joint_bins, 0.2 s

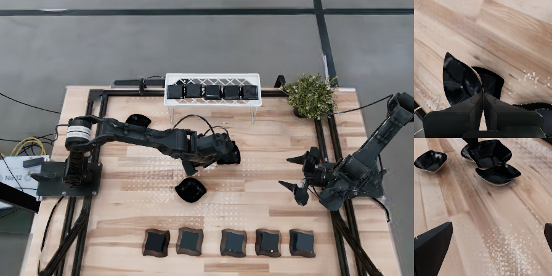R joints 47 34 15 -37 56 53, -2 -251 115, 35 79 -51, 91 -41 0, 79. L joints 3 113 80 -25 -11 -107, 57 -26 87, 21 -49 -85, -34 77 -53, 1. Camera -303 10 1049, 41 0 -91, 0 -100 0

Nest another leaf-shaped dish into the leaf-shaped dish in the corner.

128 128 128 128 128 128 255 130 95 86 132 116 108 0
